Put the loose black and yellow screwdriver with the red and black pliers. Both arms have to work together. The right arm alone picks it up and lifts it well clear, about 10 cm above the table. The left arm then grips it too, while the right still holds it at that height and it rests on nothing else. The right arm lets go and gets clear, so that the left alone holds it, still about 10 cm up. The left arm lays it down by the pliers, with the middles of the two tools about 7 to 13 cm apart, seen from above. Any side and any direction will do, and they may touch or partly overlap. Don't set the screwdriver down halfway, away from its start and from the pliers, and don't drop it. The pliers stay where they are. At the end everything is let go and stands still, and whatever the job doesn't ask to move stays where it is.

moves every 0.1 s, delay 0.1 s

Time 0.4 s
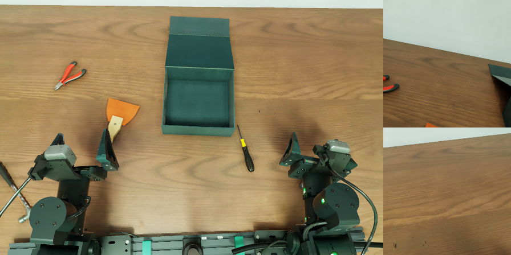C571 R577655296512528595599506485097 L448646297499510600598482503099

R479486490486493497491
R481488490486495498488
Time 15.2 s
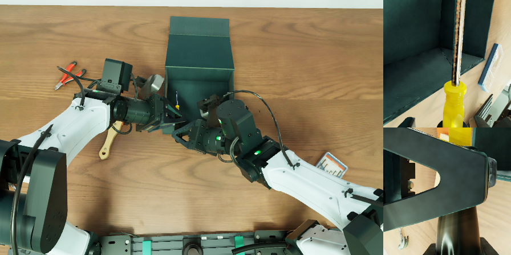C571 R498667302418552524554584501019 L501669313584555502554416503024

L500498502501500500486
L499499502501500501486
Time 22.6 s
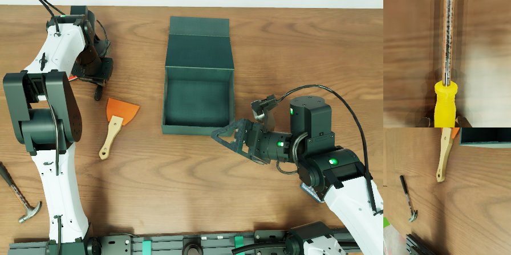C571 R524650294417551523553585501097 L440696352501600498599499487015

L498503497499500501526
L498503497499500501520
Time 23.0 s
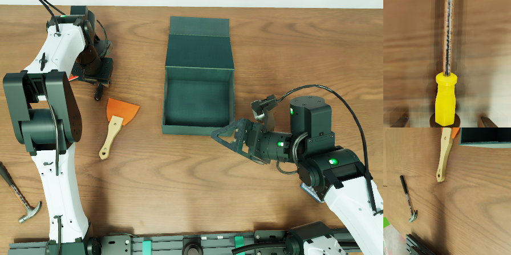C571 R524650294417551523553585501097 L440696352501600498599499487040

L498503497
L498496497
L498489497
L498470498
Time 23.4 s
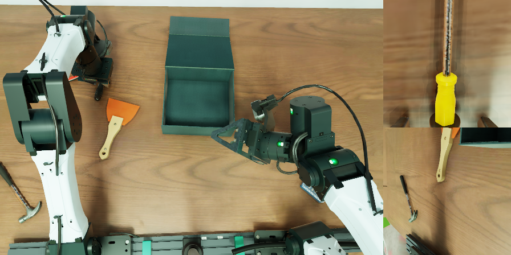C571 R524650294417551523553585501097 L440696351500600497599499487040

L499452502
L500432513506500500520
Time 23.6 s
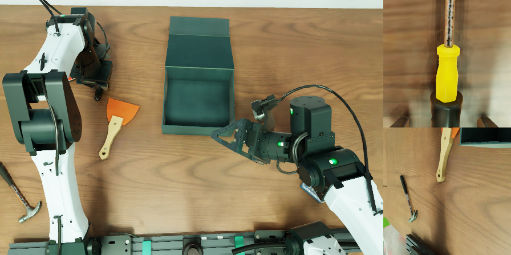C571 R524650294417551523553585501097 L440694347499600490599499487040

L501420519509500500520
L501424517509500500530
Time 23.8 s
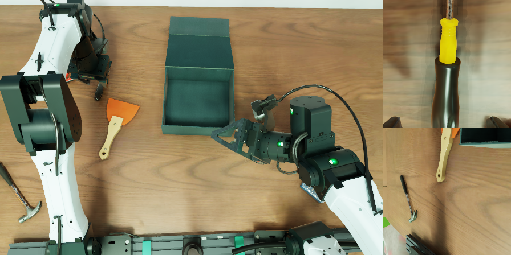C571 R524650294417551523553585501097 L440685348499599489599500487054

L501435516509500499521
L501460511506500499530
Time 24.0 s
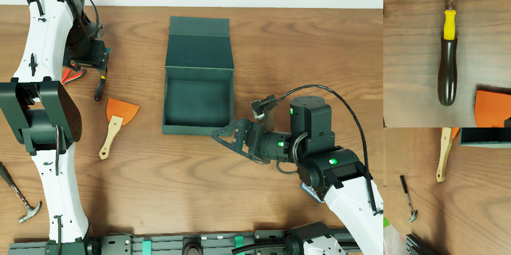C571 R524650294417551523553585501097 L440671349498600493599501487074

L501478508506500499520
L502487505504500499510
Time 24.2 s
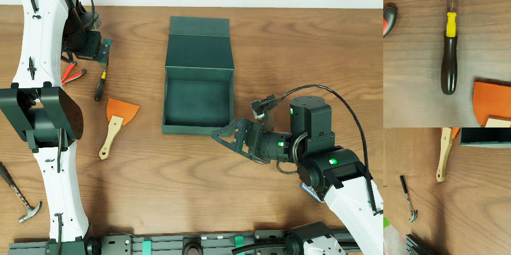C571 R524650294417551523553585501097 L439666351498600495599501487094

L502489504504500499500
L502489504504500499500
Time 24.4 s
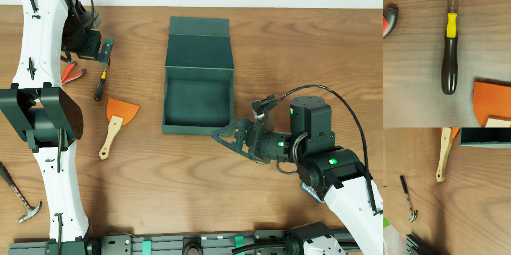C571 R524650294418551523553585501097 L439666351498600496599501487099

L502489504504500499500
L503489504503500498500
L503489503503500498500
L502490504504500498500
L502493502
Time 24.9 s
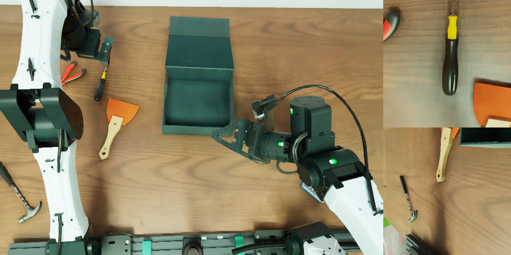C571 R524650294418551523553585501097 L439665351498600497599502487099

L502494501
L503495500
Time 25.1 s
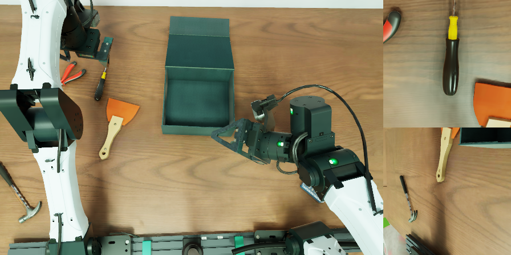C571 R524650294418551523553585501097 L439665351498600497599501487099

L502495501
L502495500
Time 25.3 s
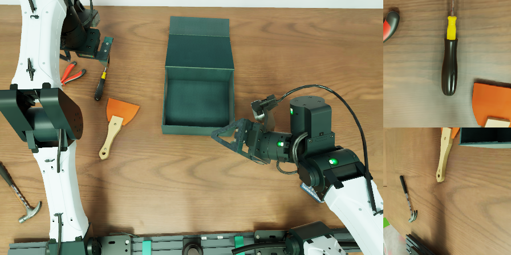C571 R524650294418551523553585501097 L439665351499600497599501487099

L501495500
L501495500
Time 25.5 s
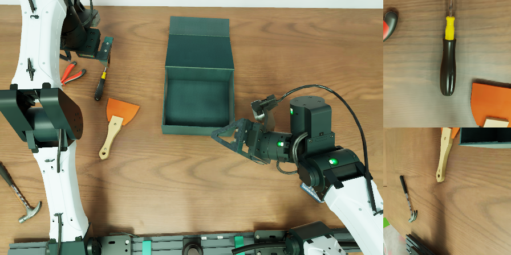C571 R524650294418551523553585501097 L440665351499600497599500487099

L500495500
L500496500
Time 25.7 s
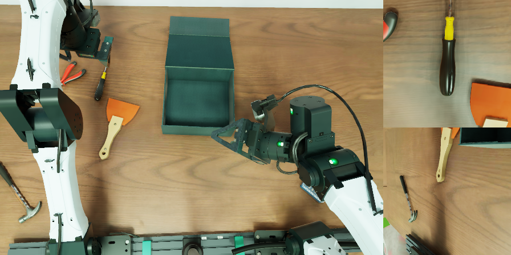C571 R524650294418551523553585501097 L440664351500600498599500487099

hold
hold
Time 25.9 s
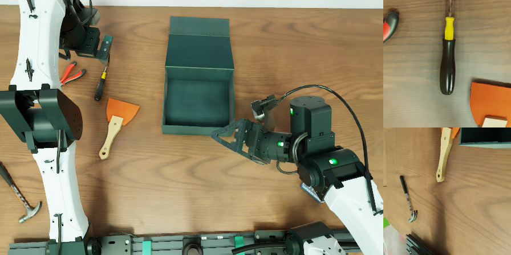C571 R524650294418551523553585501097 L440663352499600498599500487099

hold
hold
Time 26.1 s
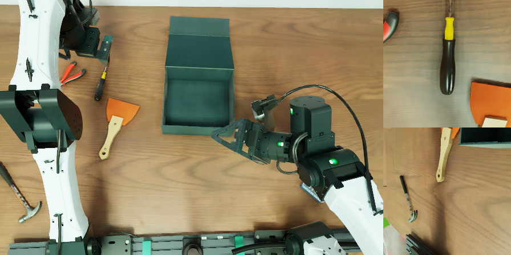C571 R524650294418551523553585501097 L440663352499600498599500487099

hold
hold
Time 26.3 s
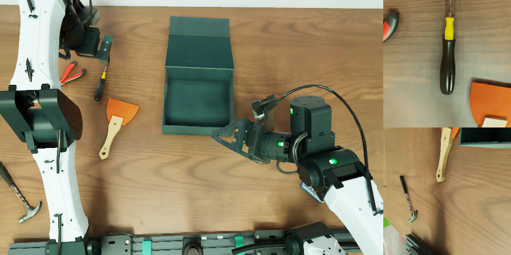C571 R524650294418551523553585501097 L440663352499600498599500487099

hold
hold
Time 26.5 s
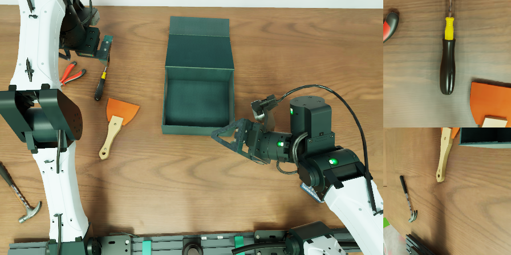C571 R524650294418551523553585501097 L440663352499600498599500487099

hold
hold
